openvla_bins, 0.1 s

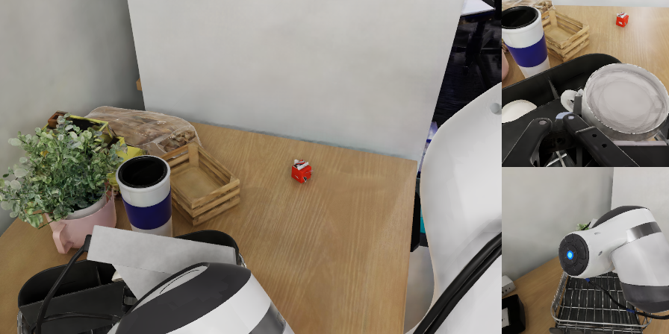R -61 143 673, 13 -13 98, 98 15 -11, 68. Camera 736, 0 -76 -64

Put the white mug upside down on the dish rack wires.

128 135 137 128 128 130 80
